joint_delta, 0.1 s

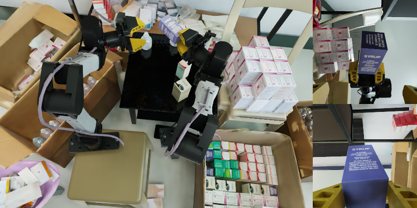R joints -28 54 24 29 -63 90, 295 -171 575, 81 59 0, -1 1 -100, 42. L joints -11 87 44 45 69 -91, 325 -32 572, 18 -98 1, -1 0 100, 81. Camera -245 -14 1202, 41 -7 -91, -9 -100 3

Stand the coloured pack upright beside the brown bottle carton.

R521522484537487499493 L493515502498492502501
